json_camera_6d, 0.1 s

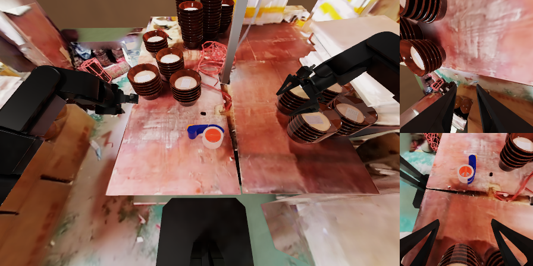R 312 -110 490, -60 48 64, -14 -85 50, 99. L -301 -101 525, 1 11 99, 0 99 -11, 38. Base. Camera 599, 0 -50 -87
{"right": {"position": [0.312, -0.110, 0.490], "rotation": [-0.787, -0.209, -0.580, -0.141, -0.855, 0.500], "gripper": 0.099}, "left": {"position": [-0.301, -0.101, 0.525], "rotation": [1.000, 0.003, -0.008, -0.004, 0.994, -0.106], "gripper": 0.038}, "base": [0.000, 0.000, 0.000]}

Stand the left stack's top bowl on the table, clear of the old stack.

{"right": {"position": [0.312, -0.110, 0.490], "rotation": [-0.788, -0.208, -0.579, -0.141, -0.855, 0.499], "gripper": 0.099}, "left": {"position": [-0.301, -0.101, 0.525], "rotation": [1.000, 0.003, -0.006, -0.003, 0.994, -0.106], "gripper": 0.038}, "base": [0.011, 0.000, 0.000]}
